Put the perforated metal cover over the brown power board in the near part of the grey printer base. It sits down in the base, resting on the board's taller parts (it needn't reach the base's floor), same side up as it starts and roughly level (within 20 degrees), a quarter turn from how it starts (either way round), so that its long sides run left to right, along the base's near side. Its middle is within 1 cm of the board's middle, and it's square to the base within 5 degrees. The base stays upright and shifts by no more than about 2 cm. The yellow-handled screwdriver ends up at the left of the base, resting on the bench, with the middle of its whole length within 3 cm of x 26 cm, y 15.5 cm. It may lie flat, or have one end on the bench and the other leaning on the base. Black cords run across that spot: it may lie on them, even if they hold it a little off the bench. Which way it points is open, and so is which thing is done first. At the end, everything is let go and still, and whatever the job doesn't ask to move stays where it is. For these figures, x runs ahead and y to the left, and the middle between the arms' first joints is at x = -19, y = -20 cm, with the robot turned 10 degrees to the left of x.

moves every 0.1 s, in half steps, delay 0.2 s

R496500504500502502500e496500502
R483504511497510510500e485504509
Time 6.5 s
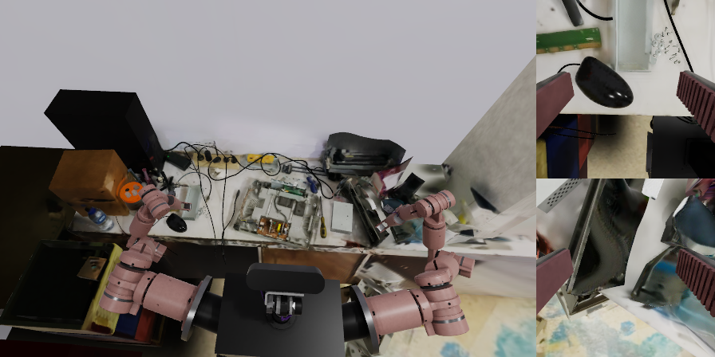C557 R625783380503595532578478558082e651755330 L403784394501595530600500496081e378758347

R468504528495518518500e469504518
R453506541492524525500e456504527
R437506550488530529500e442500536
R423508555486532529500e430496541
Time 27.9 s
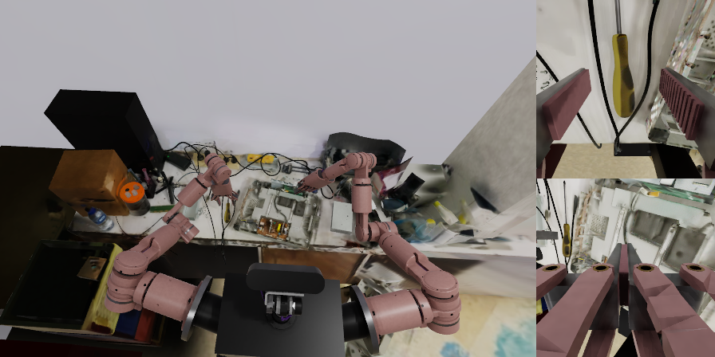C557 R532772409451586515587548509000e588740349 L452800409505600498600495499058e412744365

R572540521524462470500e545508507
R576540521522458469500e549508507
R581542519522456467500e550508505
R583540517520456467500e552510503
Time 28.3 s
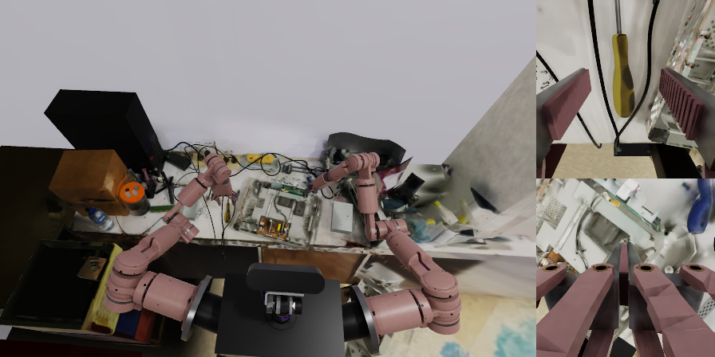C557 R546780414465592520588524542000e597741350 L452800409505600498600495499058e412744365

R585540515516456467500e550506503
R585538513514456465500e550504501
R585536509510458465500e548502499
R580532505506460470500e546502499
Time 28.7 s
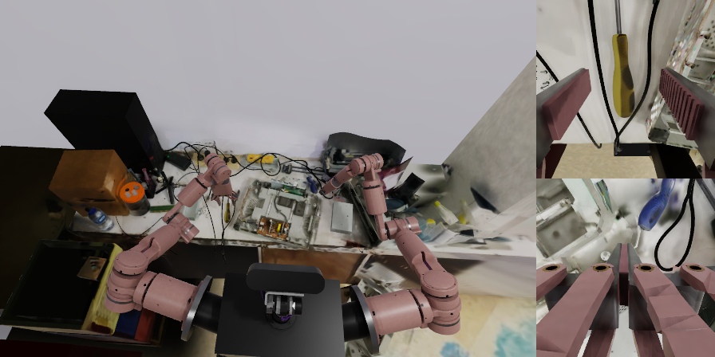C557 R566790418485596525566491575000e609743351 L452800409505600498600495499058e412744365

R574530503504464472500e544500497
R568526502502468474500e538500498
R558520500501472478500e532500496
R546516499501476482500e526500496
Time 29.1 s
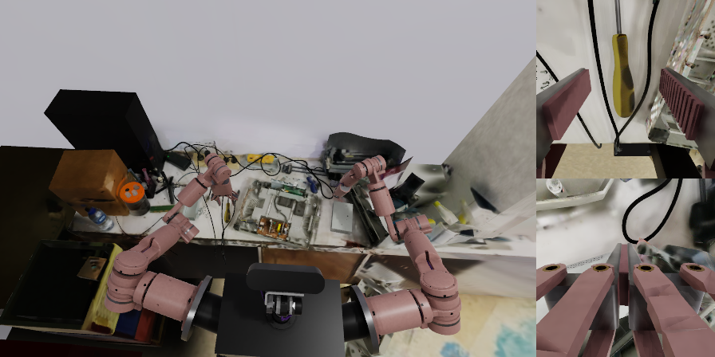C557 R581795418498597526541477588000e617743351 L452800409505600498600495499058e412744365

R534512498499484488500e520500497
R520508499499492492500e510498499
R508502499e504500500
hold
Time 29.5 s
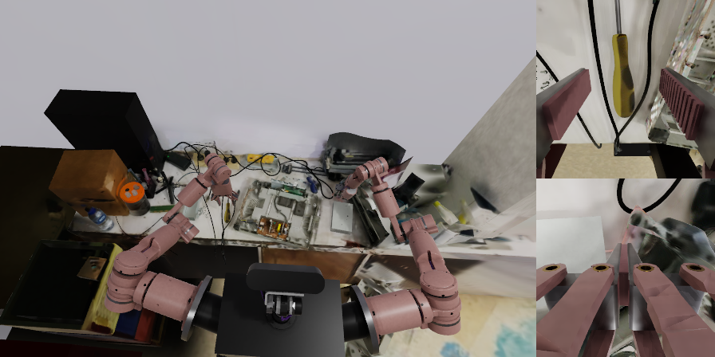C557 R590798418505596526524473593000e622743350 L452800409505600498600495499058e412744365

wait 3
R504510502500498500500
R506518504500496500500
R506520504
R506520504500496498500
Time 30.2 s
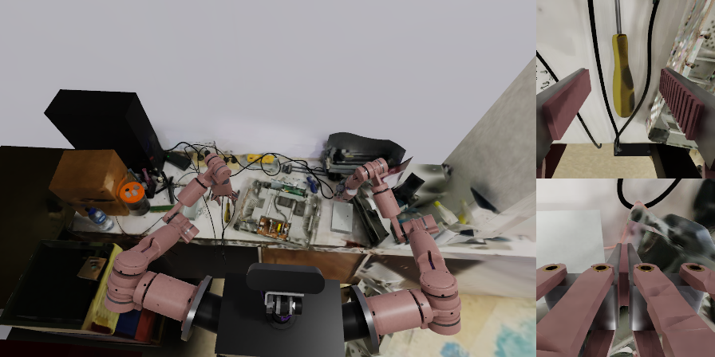C557 R591800419506596527521473594000e623743350 L452800409505600498600495499058e412744365

R504522500
R502522498
R500522498
R500520498
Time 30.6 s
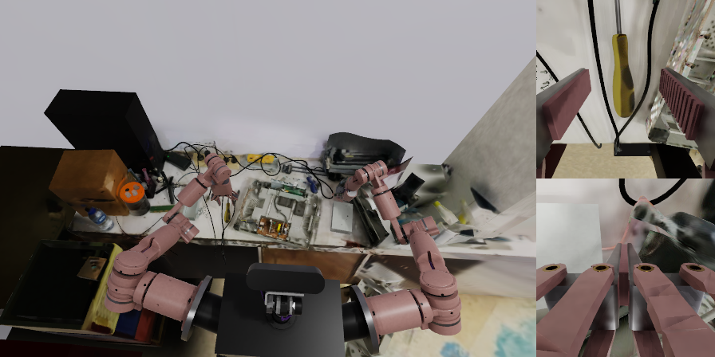C557 R592804419506596527519473594000e624745349 L452800409505600498600495499058e412744365

R499514490
R497508482
R495504478
R494500476500498500500
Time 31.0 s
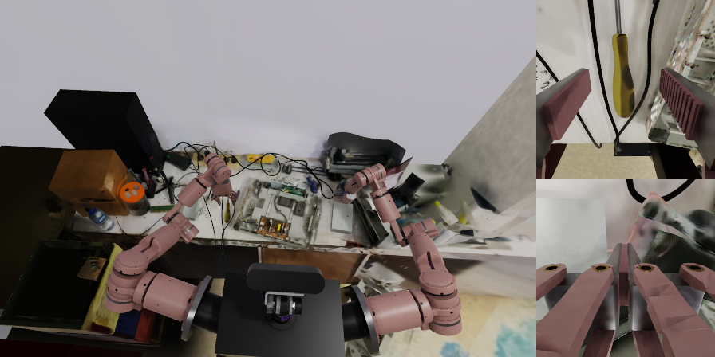C557 R592808418506596527519472594000e624747347 L452800409505600498600495499058e412744365

R494500476500496500500
R495500478
R495500478500496500500
R492500476
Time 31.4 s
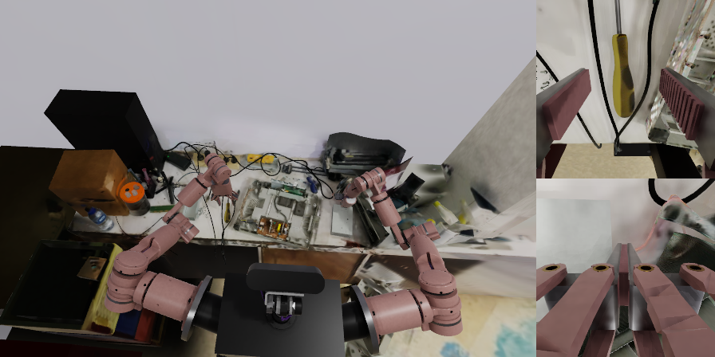C557 R590808413506596527517472595000e626749345 L452800409505600498600495499058e412744365

R494502476500496500500
R494502476
R494500476500498500500
R495500478500496500500
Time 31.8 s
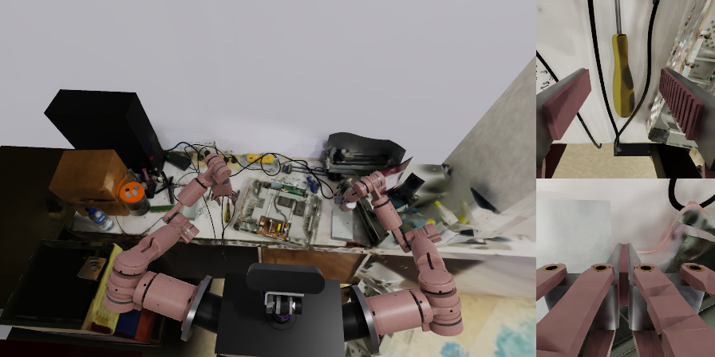C557 R589808407505596527514472595000e628751343 L452800409505600498600495499058e412744365

R495500478
R494500476500498500500
R492500476500496500500
R494502476
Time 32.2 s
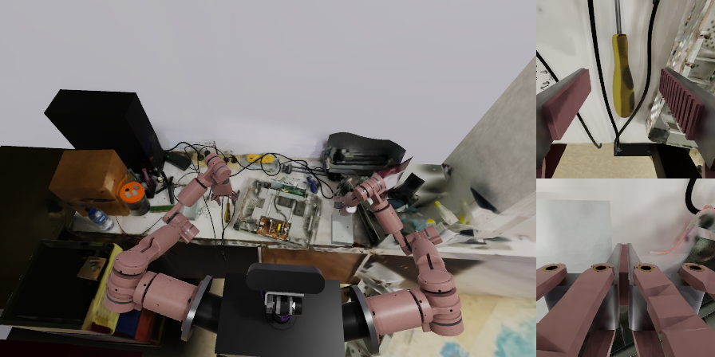C557 R587808403504596527512472595000e629753341 L452800409505600498600495499058e412744365

R494502476500496500500
R494500476
R497488490
R498478502504498500500
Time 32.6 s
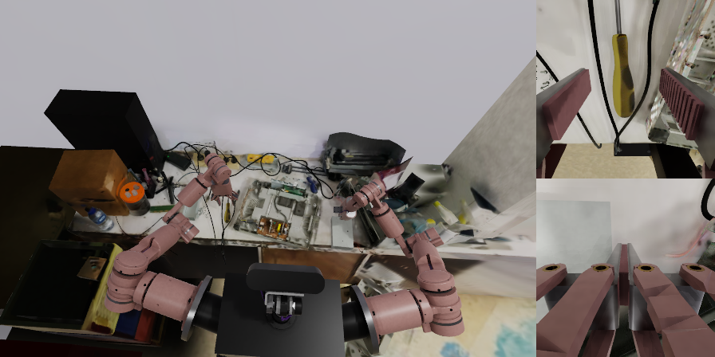C557 R586808398503596528509472596000e630754340 L452800409505600498600495499058e412744365

R498474502508500499500
R500474500508500499500
R499480492510500499500
R497486482512500499500
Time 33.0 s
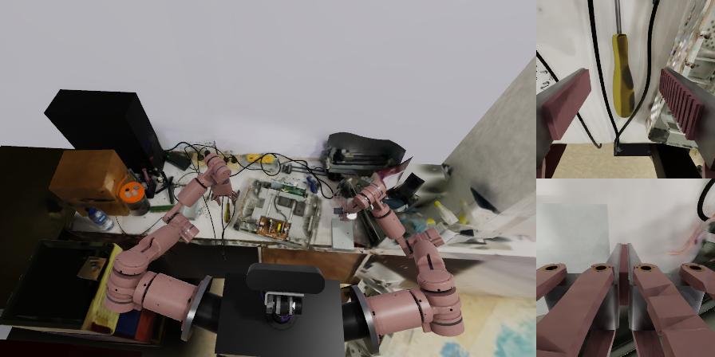C557 R586805396504595530508470595000e631754340 L452800409505600498600495499058e412744365

R496492476512500499500
R496496474512500499500
R496498474512500499500
R496500474512500499500
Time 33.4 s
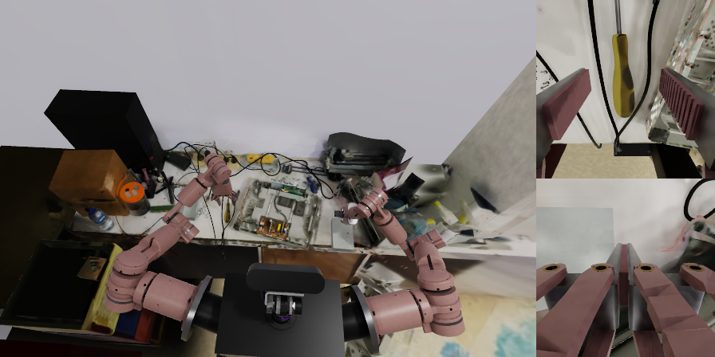C557 R585801393504592539509461591000e632756337 L452800409505600498600495499058e412744365

R496500474512498499500
R496498474512500499500
R494498474512500497500
R494500474512498497500
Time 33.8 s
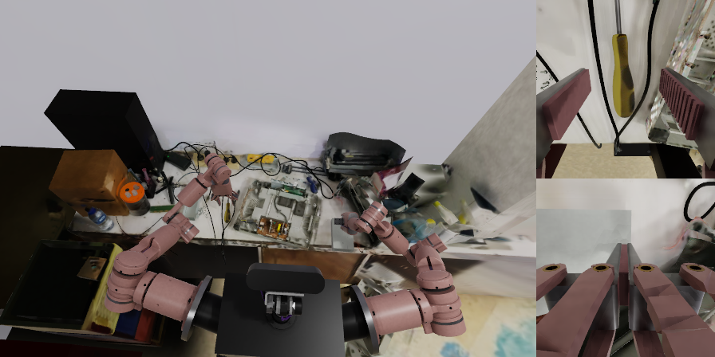C557 R584801387505588548508452587000e634759333 L452800409505600498600495499058e412744365

R494500474512500499500
R494498474512500499500
R494498474510500499500
R494500474510500499500
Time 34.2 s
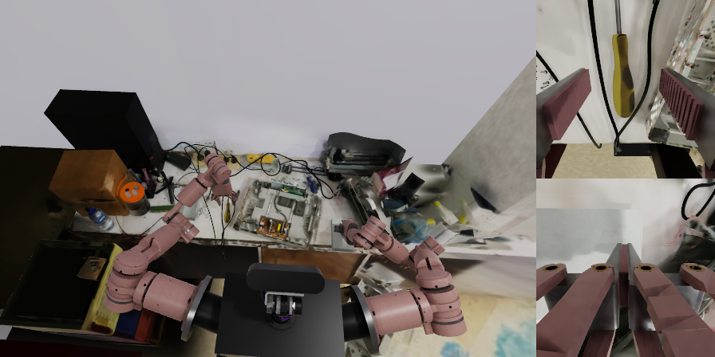C557 R583800381506582557507442581000e634762329 L452800409505600498600495499058e412744365

R494498474512498499500
R494498472512498499500e503502492
R494500472512500499514e500500496
R494498474512500499505
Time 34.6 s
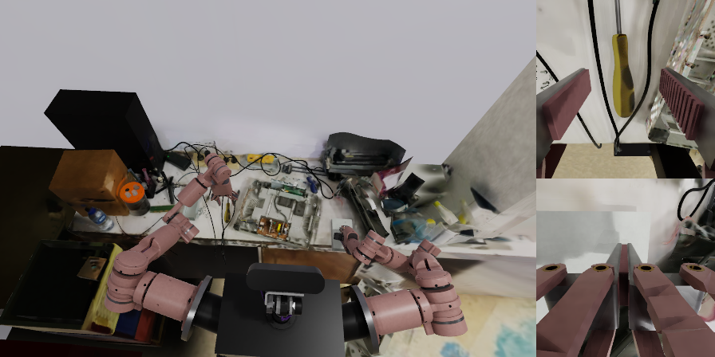C557 R583800376507577563507437577000e634765325 L452800409505600498600495499058e412744365

R494498474510500499500
R494500472510500499500
R492502472512498499507
R492502472512498499508e491504493
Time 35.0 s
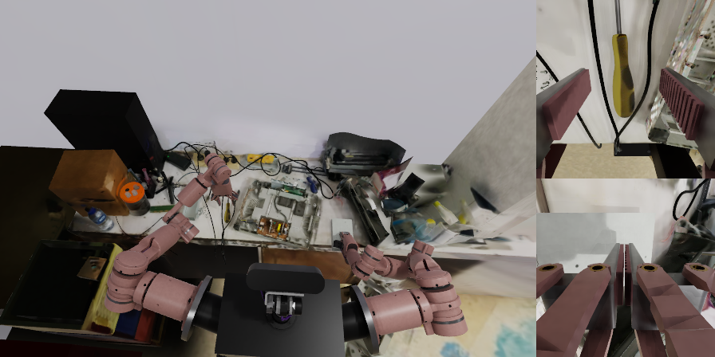C557 R582799371507571570506430571001e633766323 L452800409505600498600495499058e412744365

R492500472510500499509e486504499
R492498476510500499505
R492502474510500499508
R492502472512498497506
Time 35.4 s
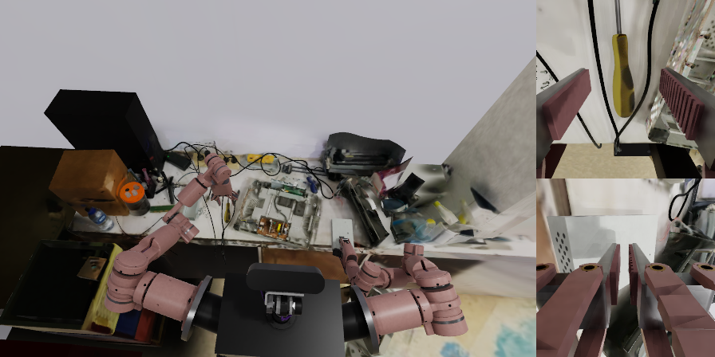C557 R580799365508565576506424564008e631768320 L452800409505600498600495499058e412744365

R492502472512498499508
R492502474510500499506
R494502472510500499508
R492500474510500499506
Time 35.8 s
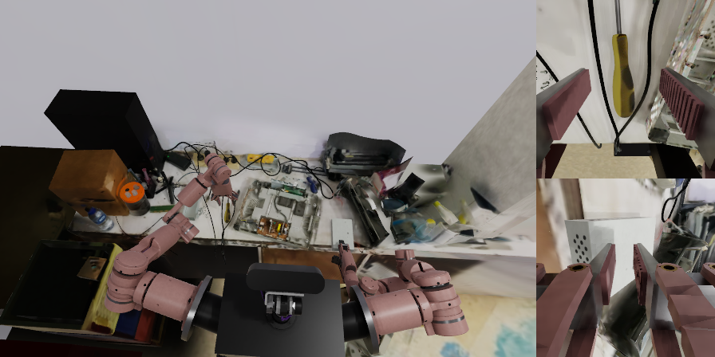C557 R579799360508557582505418557017e628771315 L452800409505600498600495499058e412744365

R495502484506500500500
R495504486506500500509
R497506484510500499508
R495506484508498499505
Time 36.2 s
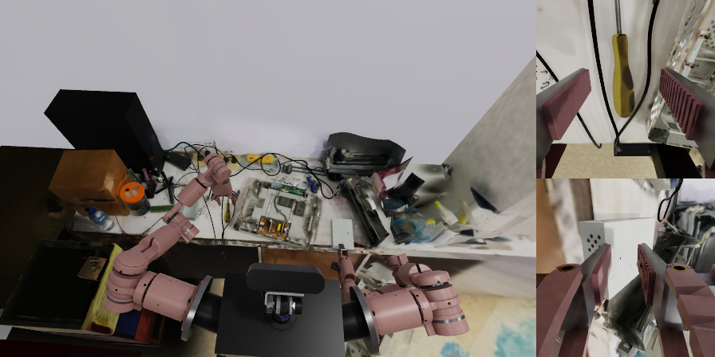C557 R578800355509552585504414552024e626773311 L452800409505600498600495499058e412744365

R495510488508500499512
R498512494508500499511
R498512494508500497507
R498510494506500500500e505506480
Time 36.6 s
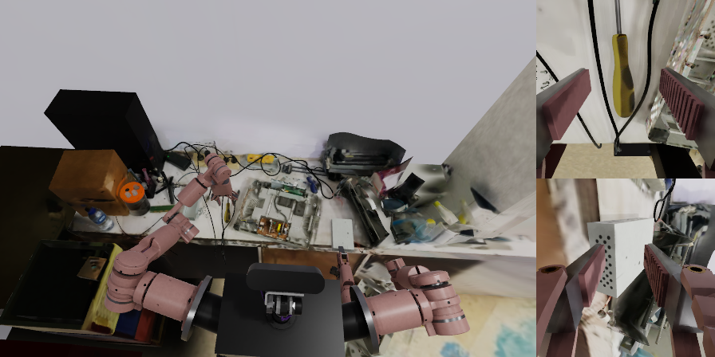C557 R577802353509546588504411546037e625774308 L452800409505600498600495499058e412744365

R500510496504500500511e507504484
R502510498504500500511
R498508498504500500507
R500508500504500500500
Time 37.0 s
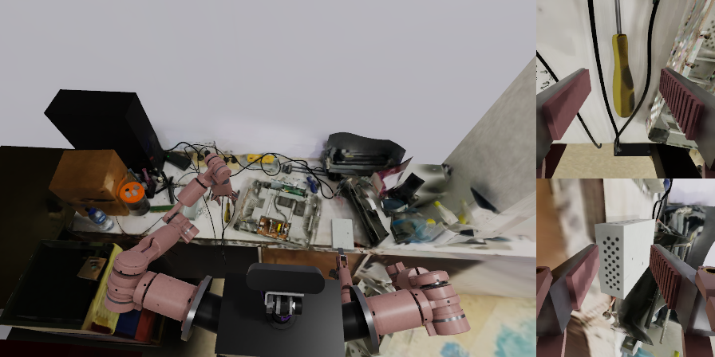C557 R577804352509542591503409541050e626775305 L452800409505600498600495499058e412744365

R500508500
R500506498504500500500
R500504498
R498506500502500500511
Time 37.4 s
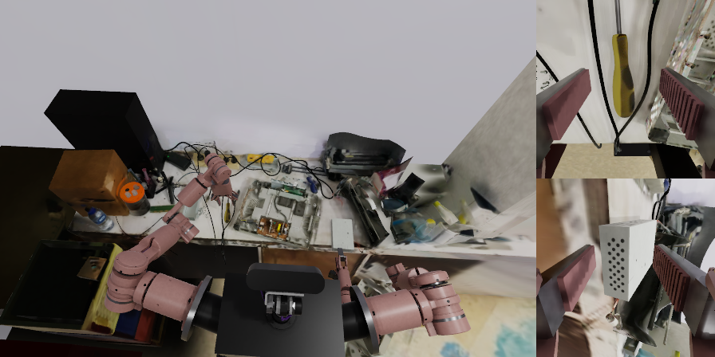C557 R577805352509539592503408539050e626775304 L452800409505600498600495499058e412744365

R498506500502500500511
R500504498502500500507
R500504500
R500504500502500500500
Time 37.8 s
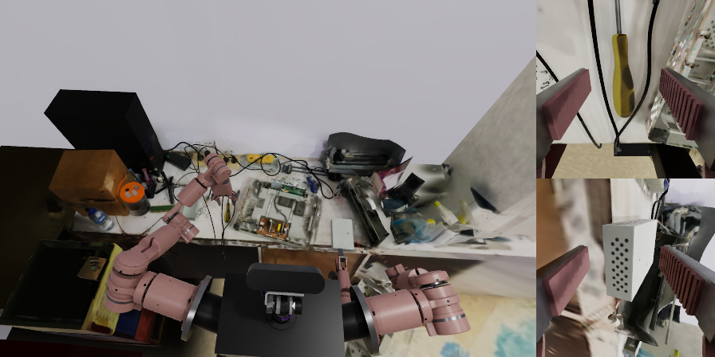C557 R577807352509537592503407537060e626775303 L452800409505600498600495499058e412744365

R500504498
R500504498502500500500
R500504500
R498504500502500500500
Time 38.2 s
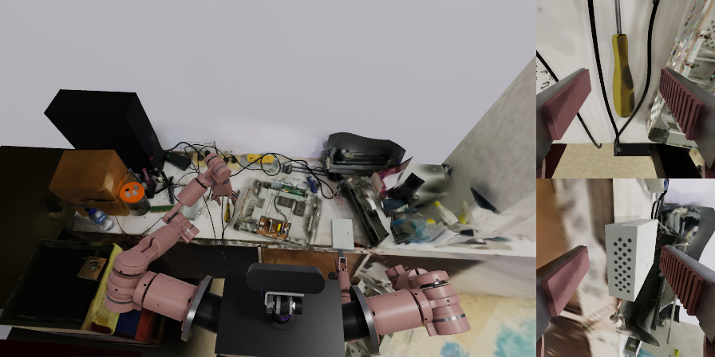C557 R577808352509536593502407536060e626776302 L452800409505600498600495499058e412744365

R498504500
R500504500502500500500
R500504498
hold
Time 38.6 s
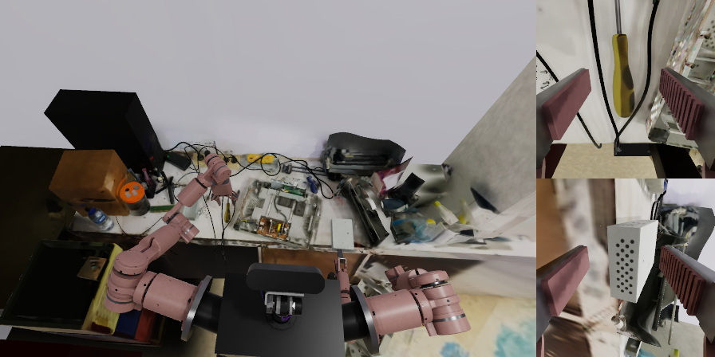C557 R577808352509535593502406535060e626776302 L452800409505600498600495499058e412744365

hold
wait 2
R499504512
R499506522500502502500
R500506524
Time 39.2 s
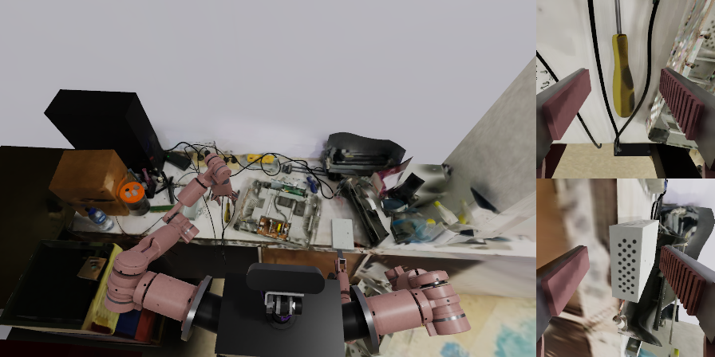C557 R576809352509535593502406535060e626776302 L452800409505600498600495499058e412744365

R498506524
R501504522500502500494
R503502520500502500494
R501500516500500500493
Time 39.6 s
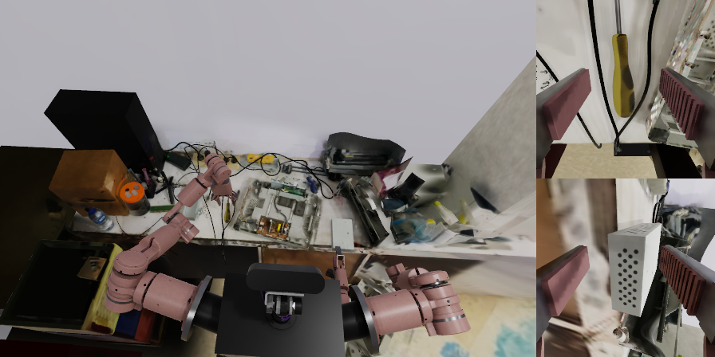C557 R576811356509535593503406535060e626775304 L452800409505600498600495499058e412744365

R501500512
R503500508
R502500506
R500500504500500500460
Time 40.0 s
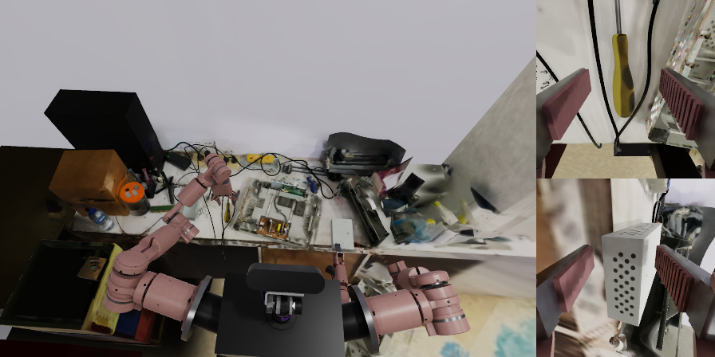C557 R576811359510535593503406535053e626775306 L452800409505600498600495499058e412744365

R500500502500500500460
R500500500500500500460
R500502498500500500469
R500500500500500500469
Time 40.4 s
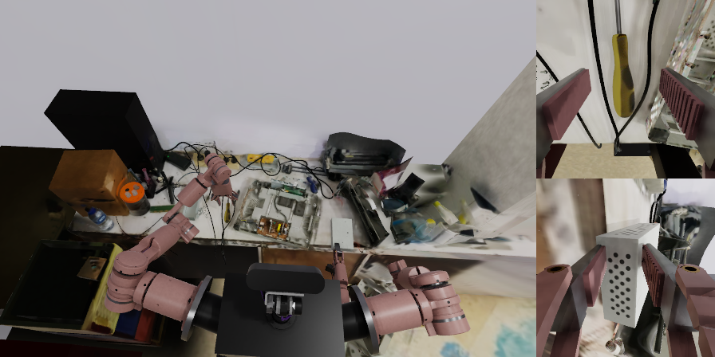C557 R576810361510534593504406534031e627774307 L452800409505600498600495499058e412744365

R500500500500500500469
R500488500
R500478500500498500490
R496474504500492500490
R496474506500488500490
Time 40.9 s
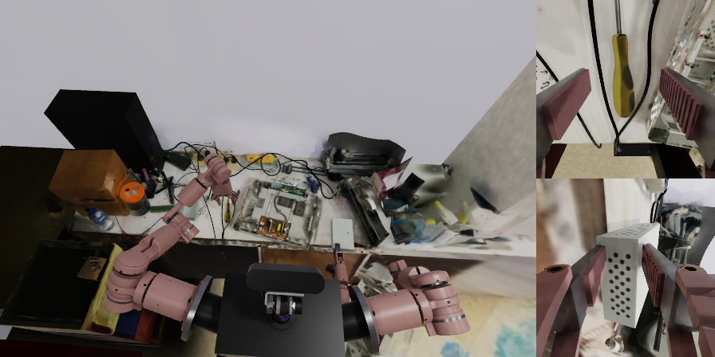C557 R576809360510535593503406535031e627774307 L452800409505600498600495499058e412744365

R496476506500488500490
R495476508500486500490
R495474508500486500490
R497474508500486500490
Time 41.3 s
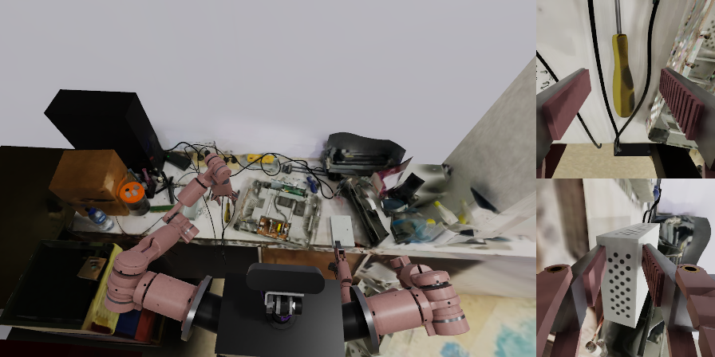C557 R575803361500535594500406535031e632771312 L452800409505600498600495499058e412744365

R497474508500488500490
R499474508502490500490
R496476506502490500490
R496476504500490500490
